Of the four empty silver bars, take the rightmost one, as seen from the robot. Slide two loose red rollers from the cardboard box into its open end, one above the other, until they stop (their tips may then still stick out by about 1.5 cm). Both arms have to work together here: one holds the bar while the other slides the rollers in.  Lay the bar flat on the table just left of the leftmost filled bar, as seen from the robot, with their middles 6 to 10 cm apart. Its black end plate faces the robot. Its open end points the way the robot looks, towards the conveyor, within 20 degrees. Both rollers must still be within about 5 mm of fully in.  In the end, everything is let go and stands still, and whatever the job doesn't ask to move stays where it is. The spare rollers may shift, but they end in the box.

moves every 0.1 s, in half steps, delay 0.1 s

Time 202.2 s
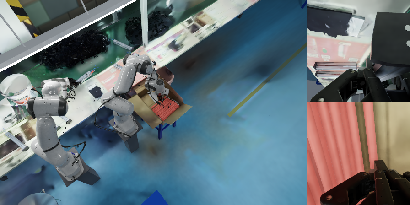C563 R523965497504600501444501583007e476802486 L342887501545570556422500563031e352770382

R516474508506478494516
R517474511508478495506
R512476508507484497500
R508476505504490498500
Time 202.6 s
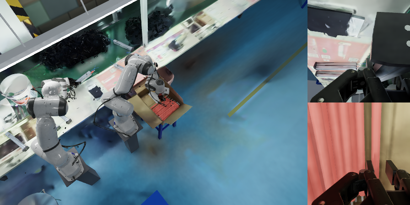C563 R526965498506600504437501577028e479802484 L342887501545570556422500563031e352770382

R505478503503494499500
R501478503
R499480502
R499480502
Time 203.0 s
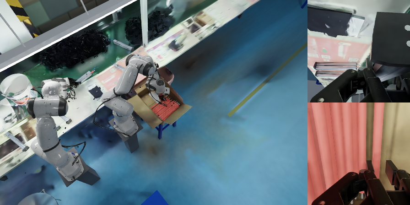C563 R527964498506600505435500576028e481802483 L342887501545570556422500563031e352770382

R497480501
R495484497
R494490494
R495496492
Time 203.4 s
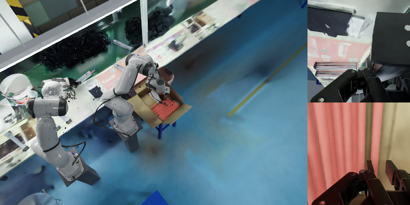C563 R527962499507600506434500575028e480800483 L342887501545570556422500563031e352770382

R496500495
R498502496
hold
hold
